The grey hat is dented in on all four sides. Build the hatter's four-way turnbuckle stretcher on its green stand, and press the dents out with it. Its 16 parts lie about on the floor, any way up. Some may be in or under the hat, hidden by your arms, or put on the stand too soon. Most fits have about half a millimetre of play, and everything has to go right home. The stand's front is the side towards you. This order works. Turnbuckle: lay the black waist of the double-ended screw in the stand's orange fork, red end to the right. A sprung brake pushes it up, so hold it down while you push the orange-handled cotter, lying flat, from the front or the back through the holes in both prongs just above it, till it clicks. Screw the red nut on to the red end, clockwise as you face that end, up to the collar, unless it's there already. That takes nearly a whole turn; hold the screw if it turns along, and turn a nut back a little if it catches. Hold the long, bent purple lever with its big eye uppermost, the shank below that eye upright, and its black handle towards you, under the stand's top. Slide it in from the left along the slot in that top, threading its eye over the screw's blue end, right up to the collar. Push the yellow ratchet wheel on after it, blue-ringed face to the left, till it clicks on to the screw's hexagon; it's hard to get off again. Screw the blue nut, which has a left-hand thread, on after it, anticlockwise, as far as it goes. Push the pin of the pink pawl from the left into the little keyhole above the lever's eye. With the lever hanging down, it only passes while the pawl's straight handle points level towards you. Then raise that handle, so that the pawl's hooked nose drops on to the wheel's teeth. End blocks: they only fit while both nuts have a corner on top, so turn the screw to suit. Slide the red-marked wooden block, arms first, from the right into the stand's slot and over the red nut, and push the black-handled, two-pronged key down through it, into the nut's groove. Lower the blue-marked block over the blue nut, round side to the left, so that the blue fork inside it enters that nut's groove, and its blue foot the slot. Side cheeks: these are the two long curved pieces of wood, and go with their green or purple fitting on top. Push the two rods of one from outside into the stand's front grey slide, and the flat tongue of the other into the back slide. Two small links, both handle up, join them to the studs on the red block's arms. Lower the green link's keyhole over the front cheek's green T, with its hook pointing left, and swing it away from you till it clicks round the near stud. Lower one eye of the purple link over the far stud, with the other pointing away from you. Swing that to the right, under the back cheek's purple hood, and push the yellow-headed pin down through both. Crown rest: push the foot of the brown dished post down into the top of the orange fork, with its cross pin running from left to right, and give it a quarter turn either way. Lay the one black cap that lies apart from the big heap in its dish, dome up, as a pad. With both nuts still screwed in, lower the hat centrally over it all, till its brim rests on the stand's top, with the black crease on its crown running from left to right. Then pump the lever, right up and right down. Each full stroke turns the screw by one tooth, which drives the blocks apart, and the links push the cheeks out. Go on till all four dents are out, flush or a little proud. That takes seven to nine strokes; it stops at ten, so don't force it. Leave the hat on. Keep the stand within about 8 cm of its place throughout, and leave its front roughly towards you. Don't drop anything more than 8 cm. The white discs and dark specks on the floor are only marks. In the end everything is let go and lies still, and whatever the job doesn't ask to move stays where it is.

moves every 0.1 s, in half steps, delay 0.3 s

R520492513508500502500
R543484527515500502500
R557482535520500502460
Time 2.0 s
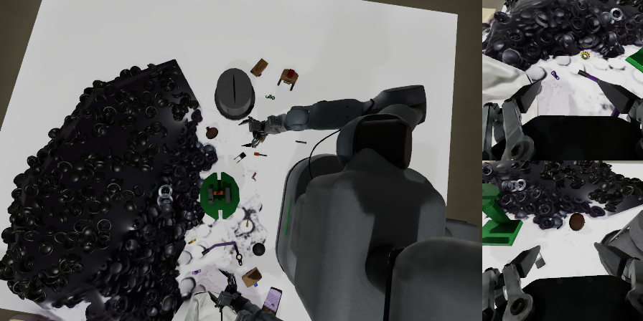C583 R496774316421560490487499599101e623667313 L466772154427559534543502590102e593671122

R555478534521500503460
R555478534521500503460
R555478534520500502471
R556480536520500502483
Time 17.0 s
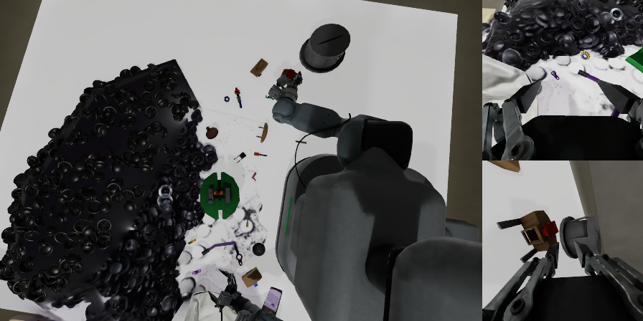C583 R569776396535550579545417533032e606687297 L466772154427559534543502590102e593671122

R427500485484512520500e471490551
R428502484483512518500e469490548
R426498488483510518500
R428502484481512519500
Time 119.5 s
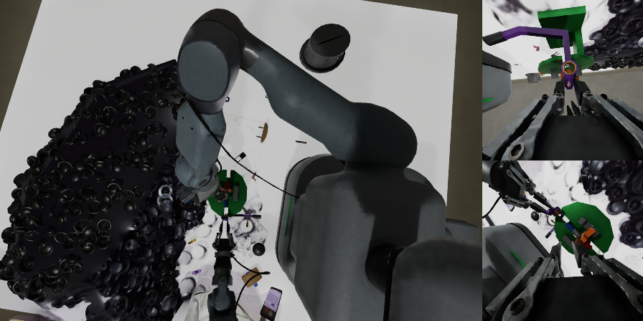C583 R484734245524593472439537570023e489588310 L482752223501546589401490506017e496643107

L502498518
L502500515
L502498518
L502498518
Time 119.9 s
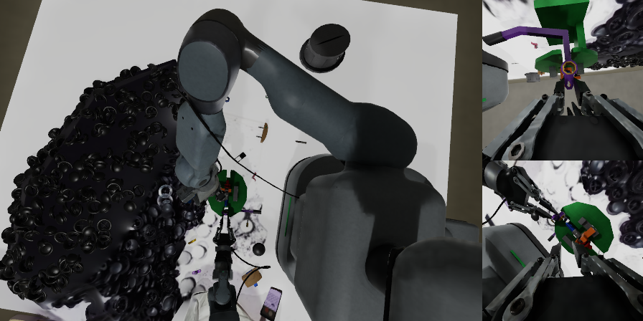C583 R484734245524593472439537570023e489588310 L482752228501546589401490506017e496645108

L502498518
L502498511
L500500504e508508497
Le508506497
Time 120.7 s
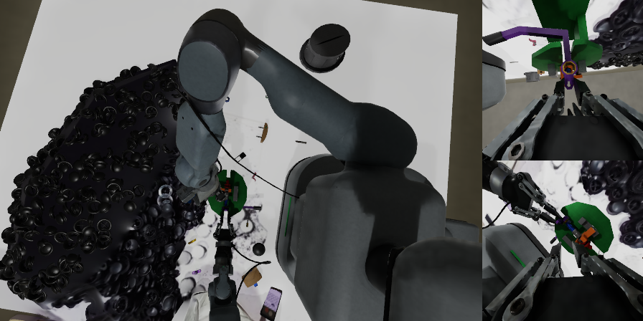C583 R484734245524593472439537570023e489588310 L482752232501546589401490506017e495647109

L503500519496500498490
L504496528
L502490529
L502496522
L501496513
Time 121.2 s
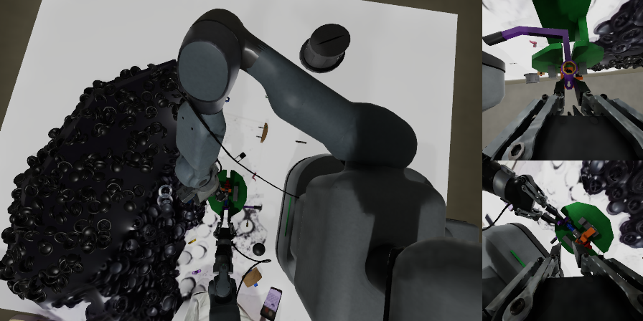C583 R484734245524593472439537570023e489588310 L483752234501548588401491506017e495647110

L501496513
L501498516
L502496518
L501496516
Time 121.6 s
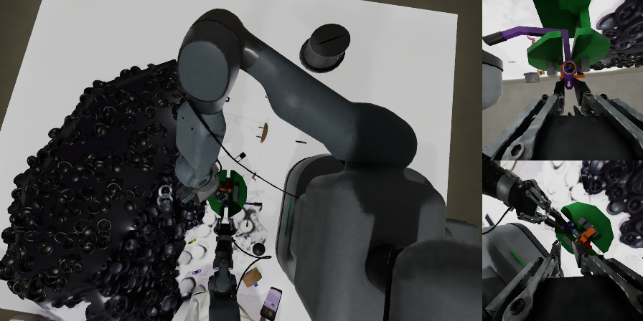C583 R484734245524593472439537570023e489588310 L483752237501547588401491507017e493648112

L502498511
L503498508
L502498503
L502498503
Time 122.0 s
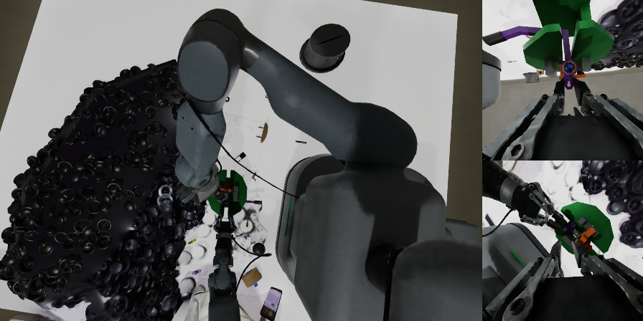C583 R484734245524593472439537570023e489588310 L483752240501547588401491506017e493649113

L502498503
L502498503
L502498503
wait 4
L500500504498500501490
L502500506497500502490
L502496506
hold
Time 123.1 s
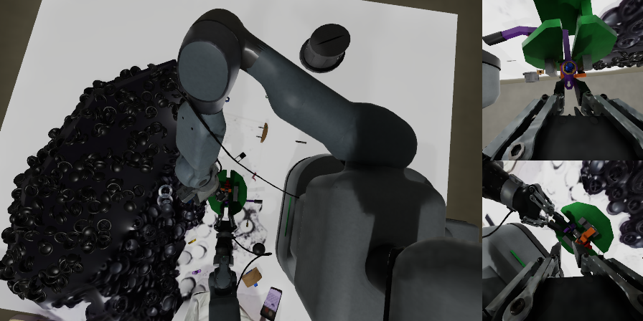C583 R484734245524593472439537570023e489588310 L483752240501547588401491506017e493649113

hold
hold
L497500499
L499502498497498499490
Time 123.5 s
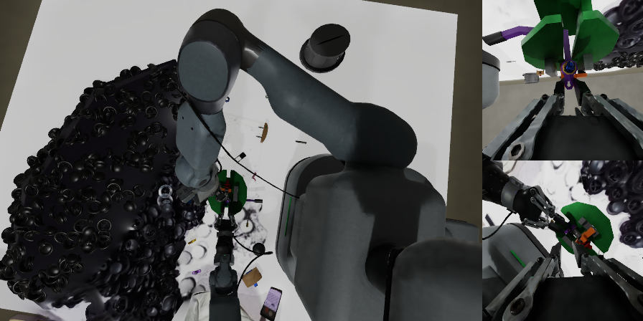C583 R484734245524593472439537570023e489588310 L483751241501548588401490506017e492649113

L498502501
L499498506
L499498506
L498498508
L499498506
hold
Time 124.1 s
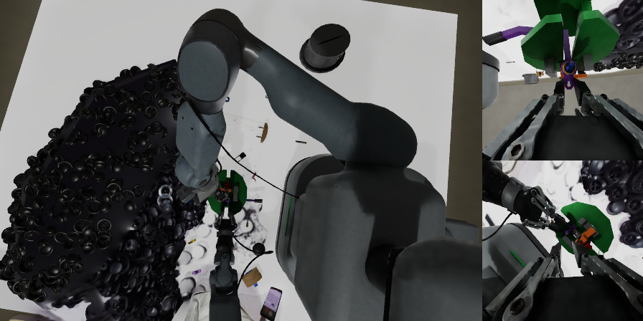C583 R484734245524593472439537570023e489588310 L483752242500550587401491506017e492649113

hold
hold
L499500506
L500500512
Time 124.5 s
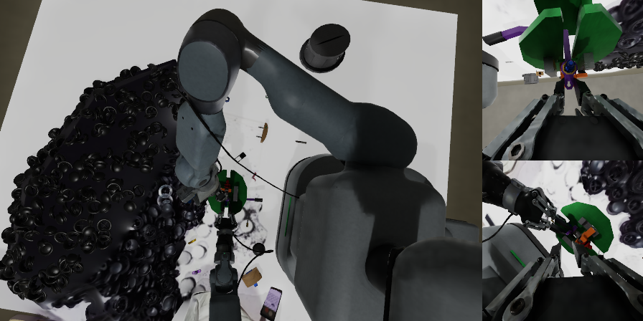C583 R484734245524593472439537570023e489588310 L483751242500549587401491506017e492649114

L502500515
L502500515
L503502508
hold
hold
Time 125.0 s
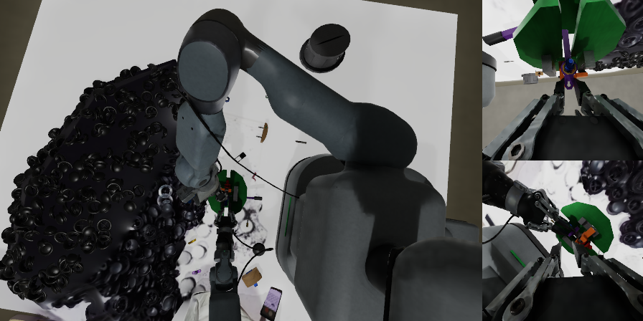C583 R484734245524593472439537570023e489588310 L483751245500550587401490506017e491650115

hold
L500500504
L501500509498502501490
L501500513
L501500513
L500500507
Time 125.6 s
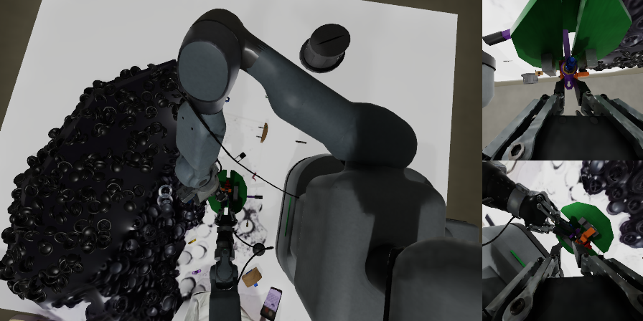C583 R484734245524593472439537570023e489588310 L483751246500550587401491506017e491650116

hold
hold
hold
L502502499503500508490
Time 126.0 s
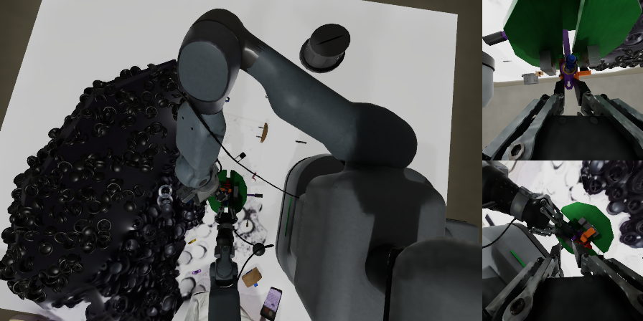C583 R484734245524593472439537570023e489588310 L484751248501550587401490507017e490651117

L502502499503498517490
L503502498503498519490
L503502498502498518490
L503502498502498518490
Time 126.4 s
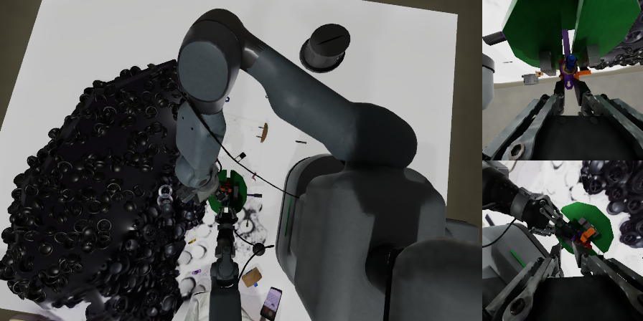C583 R484734245524593472439537570023e489588310 L484751248499549587401486506017e490651117

L503502498501498521490
L503502498501498521490e488498510
L503502498500498519490e480494517
L503502498500500519490
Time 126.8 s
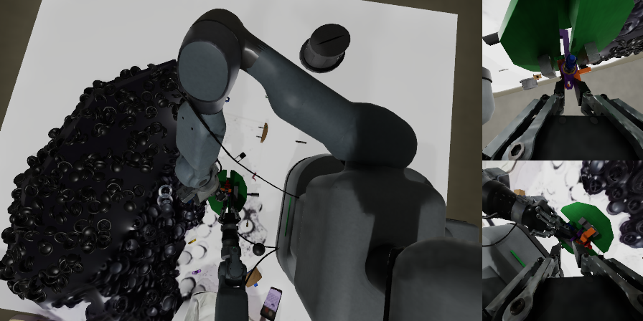C583 R484734245524593472439537570023e489588310 L484751248491547588404472505017e492653116

L504502500501500521490
L503502498500500512490
Le486494511
Le486492511
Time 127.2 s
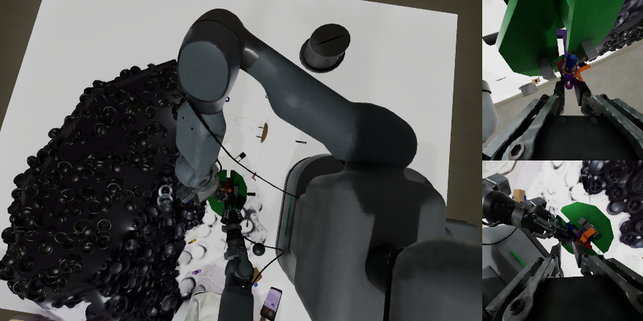C583 R484734245524593472439537570023e489588310 L485752248483544588409458504017e490653118

hold
L500502500500500500514
L500502500500500500508
L500502500500500500505
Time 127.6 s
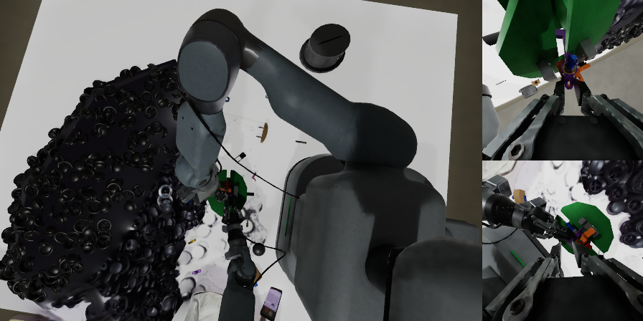C583 R484734245524593472439537570023e489588310 L485752248482543588411455504017e489653119

L501502497
hold
hold
hold
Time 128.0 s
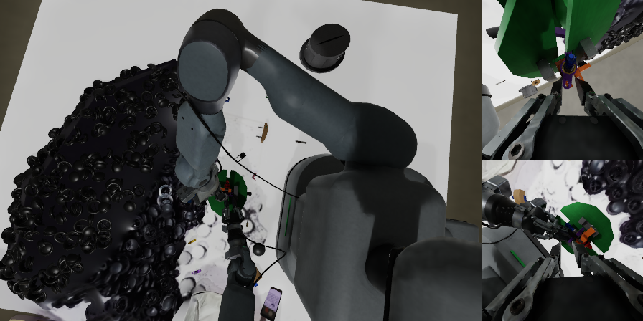C583 R484734245524593472439537570023e489588310 L485752248482543588411455504024e489653119

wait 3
L503490475
L506478454497498499500
L491478449487490494537e496446472
L479480459479484490537e487442482
L470478467477482491526
L469482470475480490508
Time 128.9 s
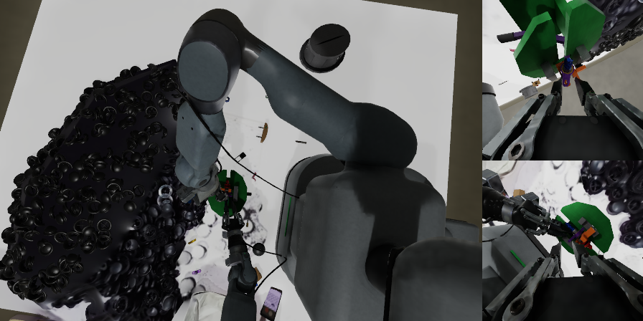C583 R484734245524593472439537570023e489588310 L485751240480546586410456503030e490649115

L468486473475478490500
L464486478476478489500
L465498475476480489500e487482506
L462504474476480492500
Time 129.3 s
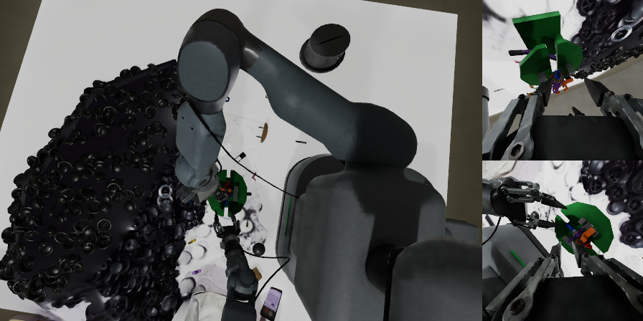C583 R484734245524593472439537570023e489588310 L478749231472564572407463496060e489639112

L462512474476480492500
L463514476476480489500
L461516472475478490500
L454518472474478493500
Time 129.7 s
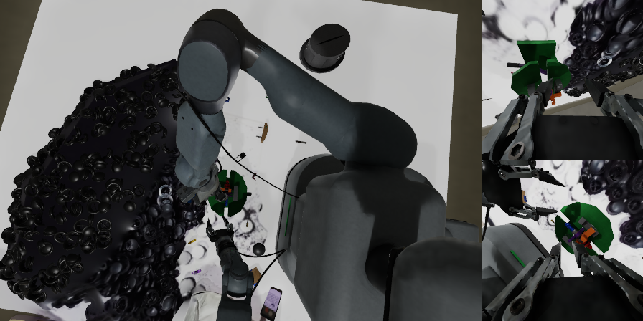C583 R484734245524593472439537570023e489588310 L470752223468579552406470487060e487637113

L457520470476478492500
L456522468475478490500
L456522468473478491500e455492557
L453520471473478491500e449484565
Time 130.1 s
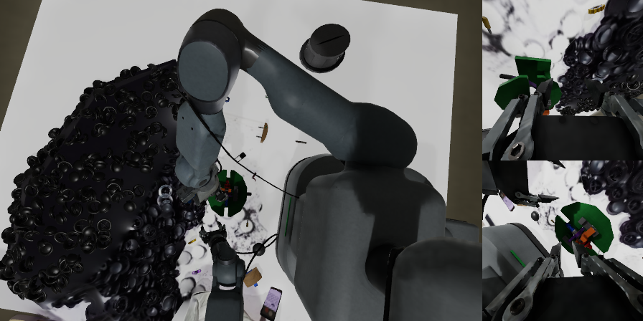C583 R484734245524593472439537570023e489588310 L463756216468590530406474477060e483638118

L451524464471480492500
L449530461471478492500
L455538467476478492500e457486582
L453540466474480493500
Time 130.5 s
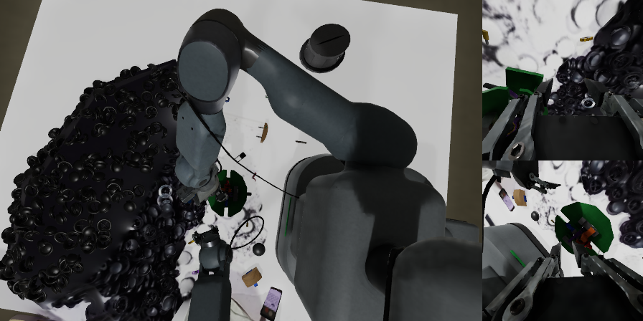C583 R484734245524593472439537570023e489588310 L456762209473596507409476467060e475638129

L451544460472482494500
L454544465477482493500
L468528475486488497500e478480573
L469522477487490499500e486488563
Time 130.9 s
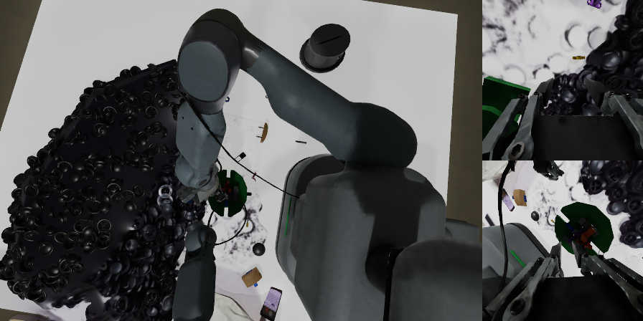C583 R484734245524593472439537570023e489588310 L449770202481597485413476457060e468637144

L474524478486490497500
L474524481486492497500
L483520485489492498500e495496563
L484516489493496500500
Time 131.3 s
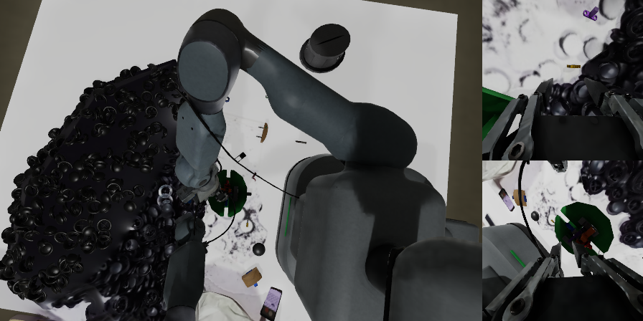C583 R484734245524593472439537570023e489588310 L444776197487595473416475452060e464635160

L484512489496498500500
L492512491
L497512495497498499500e498496534
L497512495e499494539
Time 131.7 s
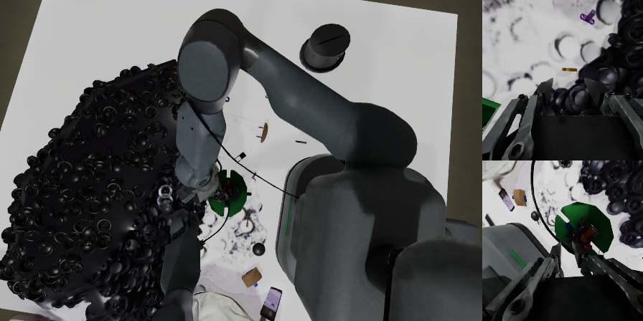C583 R484734245524593472439537570023e489588310 L441781194490594466418473450060e463636169

L490510495497500499500
L493508493
L497504499
hold
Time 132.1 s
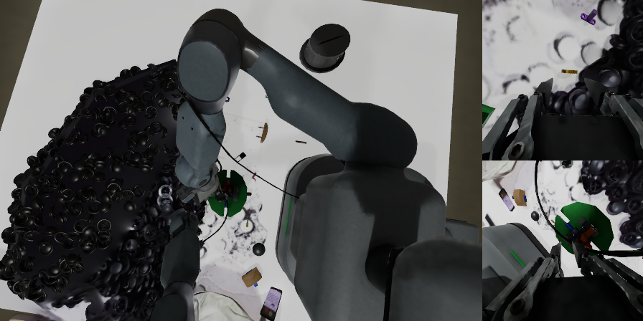C583 R484734245524593472439537570023e489588310 L440783193491593464418473449060e463636174

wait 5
L504498495509506506500
L506496491520510513500
L519494481524512511500
L524492485525514510500
